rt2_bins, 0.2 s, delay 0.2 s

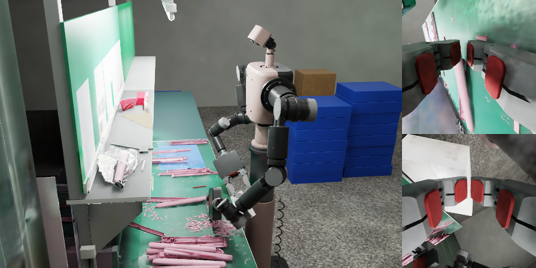R 108 88 15, -33 69 -65, -87 4 48, 9. L 304 111 18, 2 -88 -48, 9 48 -87, 22. Camera 533 1834 1027, -10 -93 -34, -99 11 0

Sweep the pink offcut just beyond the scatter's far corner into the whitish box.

0 128 128 128 128 128 128 234 123 128 128 128 128 126 201
